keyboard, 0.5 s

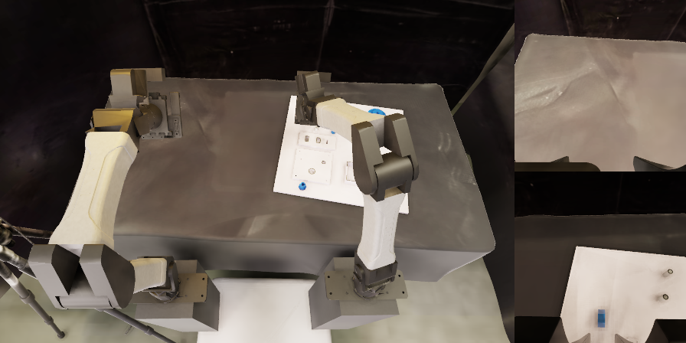R 145 774 641, 7 71 70, 100 0 -10, 27. L -241 609 476, -1 69 72, 100 0 2, 73. Camera 821, -1 86 51, 100 1 0

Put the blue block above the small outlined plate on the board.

R> r1 s1
